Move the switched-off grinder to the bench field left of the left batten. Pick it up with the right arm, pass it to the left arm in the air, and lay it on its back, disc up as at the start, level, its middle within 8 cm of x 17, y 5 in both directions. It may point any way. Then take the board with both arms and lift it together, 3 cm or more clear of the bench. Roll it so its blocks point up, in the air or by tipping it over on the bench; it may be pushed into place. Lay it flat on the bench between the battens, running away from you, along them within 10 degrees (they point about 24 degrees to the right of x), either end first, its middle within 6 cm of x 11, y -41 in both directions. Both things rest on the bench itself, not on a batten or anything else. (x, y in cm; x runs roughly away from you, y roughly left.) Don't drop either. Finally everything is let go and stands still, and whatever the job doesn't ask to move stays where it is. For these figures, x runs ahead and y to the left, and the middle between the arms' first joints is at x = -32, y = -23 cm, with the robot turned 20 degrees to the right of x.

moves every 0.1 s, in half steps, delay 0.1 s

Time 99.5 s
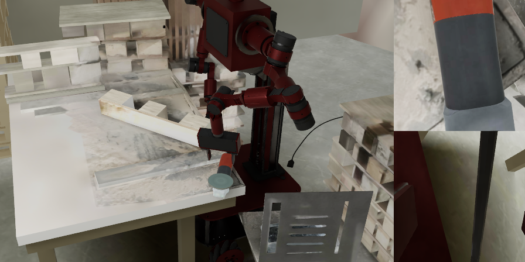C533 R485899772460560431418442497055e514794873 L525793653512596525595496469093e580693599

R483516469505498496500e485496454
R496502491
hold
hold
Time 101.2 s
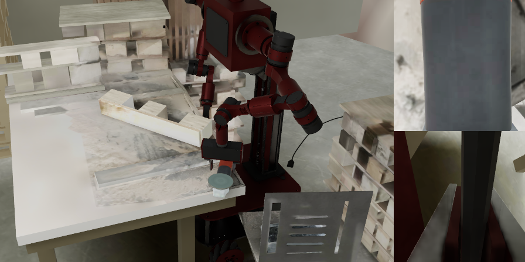C533 R481902765462563433417444494007e514793862 L527805652505597525598500480085e585699599

Re518496492 L504520500
Re518496492 L501524503
L502528504500498500500
L502528504
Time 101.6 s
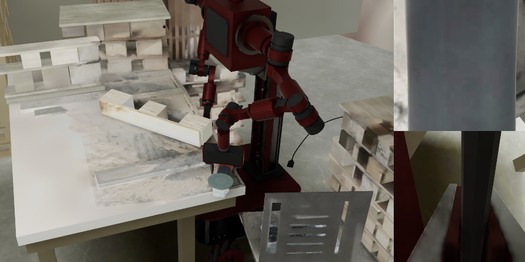C533 R481902765462563433417444494007e516792861 L528809652504597526598501482085e585701599

L502528504
L502526504
L501514503500500500460
L500504500500500500460
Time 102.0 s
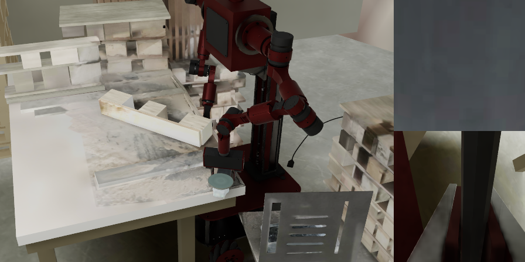C533 R480902765462563433417444495007e516792861 L528815652504597526599501483073e583702599

L500500500500500500460
L500500500500500500460
L500500500500500500460
L500500500500500500460
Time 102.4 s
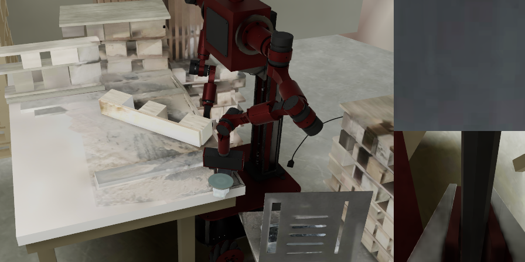C533 R480902765462563433417444495007e516792861 L528815652503597526599501483059e583703599

L502498501
L504496500498498499490
L513496501497492501490
Re513496494 L524496503499488502490
Re514496492 L518498501500494500490
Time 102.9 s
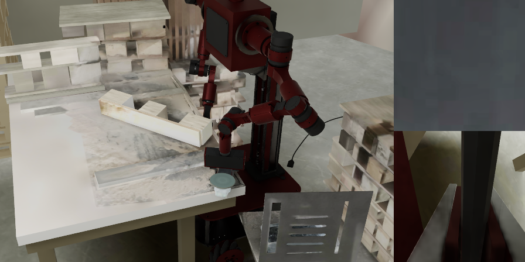C533 R480902765461563433417444495007e516792861 L529814652502597524599501488059e585703600

L517498503500494500490
L523496504500490500490
L521498503500492500490
L521498503497492501490
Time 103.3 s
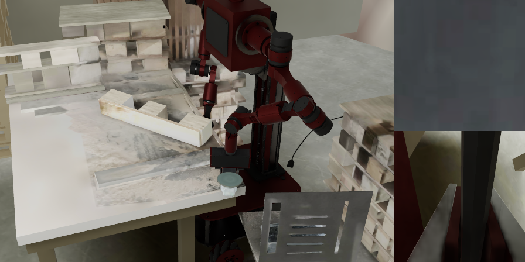C533 R480902766461563433417444494007e517792861 L534814653501597525600500495059e592704600

L526496504497490501490
L521498503500492500490
L519496507500492500490
L522494510500490500490
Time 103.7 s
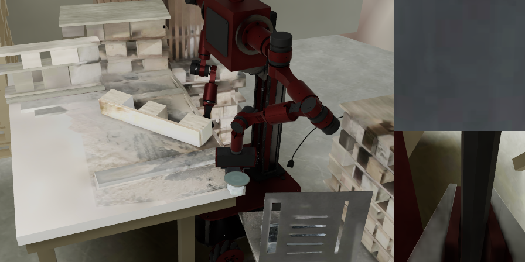C533 R480902766461563433417444495007e518792860 L539814654500597524600500501059e598705601

L517496507500492500490
L518496508500494500490
L522492510500492500490
Re509498493 L517494507500492500490
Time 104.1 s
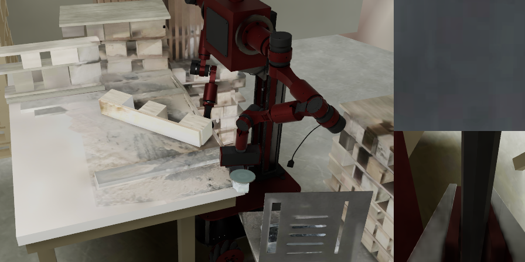C533 R480902766461563433417444495007e518792860 L544813656499597523600499509059e604705602

Re511496493 L517494510501494503490
L521494512499492502490
L516494512500492500490
L512494512
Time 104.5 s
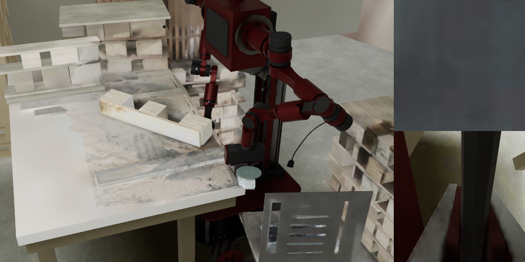C533 R480902766461564433417444495007e519791860 L548812658497597523599499515059e610705604

L511494516501496498490
L511494516
L504496509
L504496509501500498490
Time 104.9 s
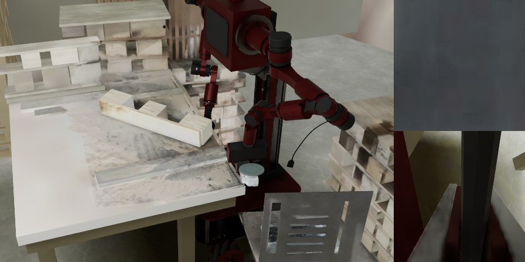C533 R480902766461563433417444495007e519791859 L550811661497597524598498518059e611705604

L505494512
L504494514499500497490
L504496514
L503496511501500498490
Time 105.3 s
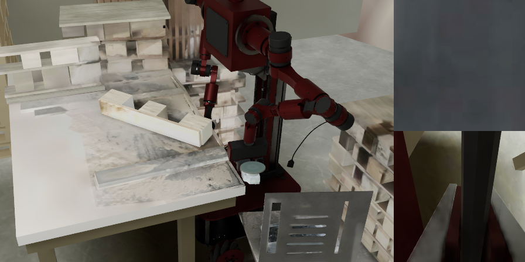C533 R480902766461563433417444495007e519791859 L551810663499597524598496519059e611705604

L504496509
L504496509
L502496508501500498490
L503496506
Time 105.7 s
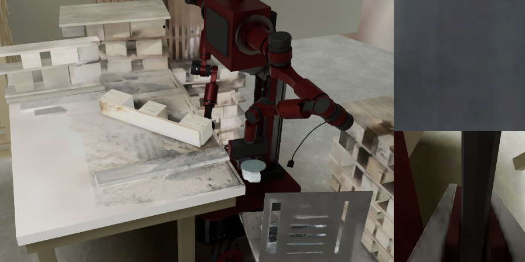C533 R480902766461563433417444495007e519791859 L552809664500597524598495519059e610706604

L500496507
L500498507
L501498505
Re509498493 L501498505501500498490
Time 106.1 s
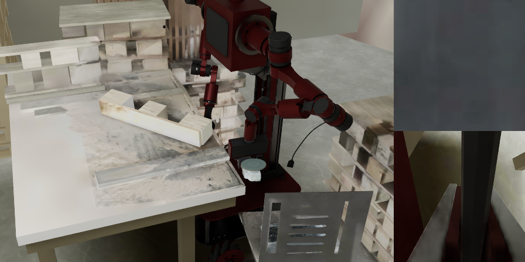C533 R480902766461563433417444495007e519791859 L553809666501597524598495519059e609706604

Re509496493 L501498505
L501498505e504508505
L501498505e504510505
L505500507
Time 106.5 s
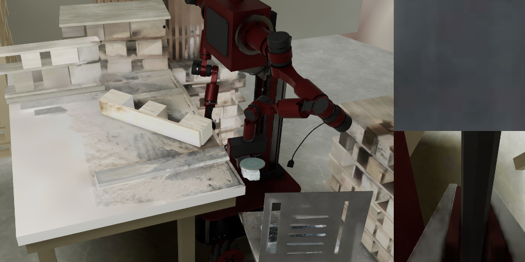C533 R480902766461564433417444495007e520791859 L552808666500597524598495519059e609706604

L503498506501500498490
L501496505
L501496505
L501498505501500498490
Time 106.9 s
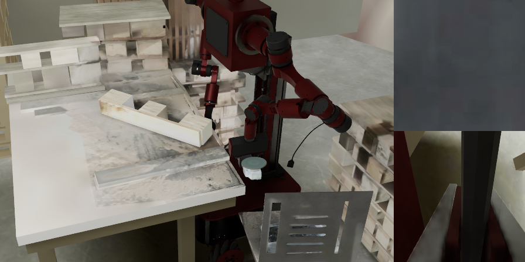C533 R480902766462564433417444494007e520791858 L553808667502597525598493519059e609707604

hold
hold
hold
hold
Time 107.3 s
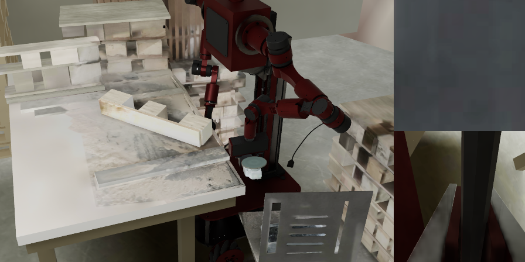C533 R480902766462564433417444494007e520791858 L554808668503597525598492519059e608707604

hold
L504502509500496500490e500502500
L514508531506490497490e502508501
L529514561516482493490e502514504
L544516586523472488490e508520507
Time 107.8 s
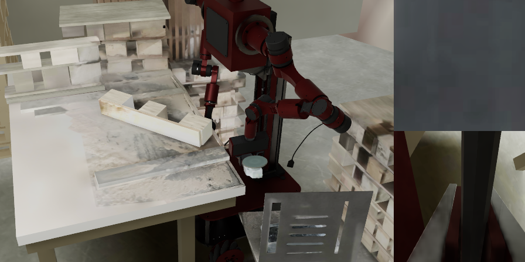C533 R480902766462564433417444494007e520791858 L554808671501596526597492523059e608708604

L555512604528468484490e511524509
L560504612530466481490e513526510
L560494612531466479490e517524510
L552486600527468481490e517522510
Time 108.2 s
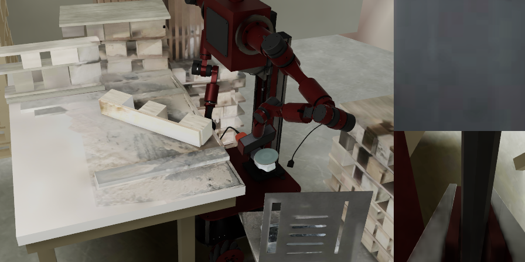C533 R480902766462564433417444494007e520791858 L565811694503588547586473544059e611712606

L541484577522476483490e516516509
L525488547513486489490e509512505
L509496519505494496490e503504502
L504498505
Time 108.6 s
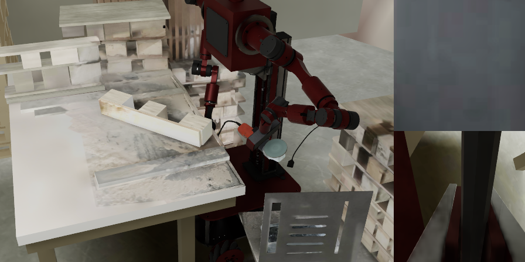C533 R480902766462564433417444494007e520791858 L572809707503581558575459552059e613715607

hold
hold
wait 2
L500508500500502500490e493508500
L502528501496508500490e481530501
